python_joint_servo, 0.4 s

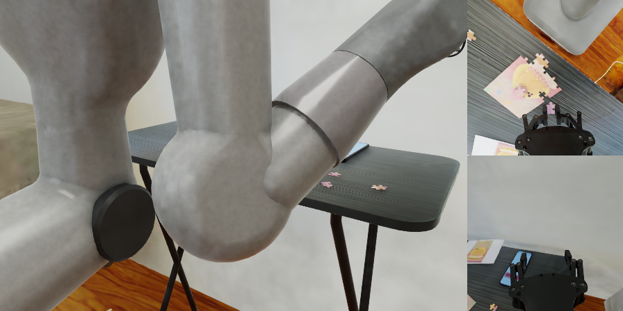R joints -5 8 34 -127 -2 49 52, 459 -315 232, 92 28 -26, 29 -96 -2, 70. L joints -99 21 118 -106 -17 27 -60, 327 46 44, 1 0 -100, -63 78 -1, 13. Camera -292 -451 238, 78 56 -28, 58 -82 0
right.servo_j([-0.079, 0.137, 0.598, -2.213, -0.029, 0.849, 0.914])
right.gripper.move(0.070)
left.servo_j([-1.734, 0.359, 2.063, -1.853, -0.292, 0.467, -1.039])
left.gripper.move(0.013)

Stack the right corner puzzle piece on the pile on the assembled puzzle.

left.servo_j([-1.642, 0.162, 2.007, -1.638, -0.349, 0.552, -1.048])
left.gripper.move(0.006)
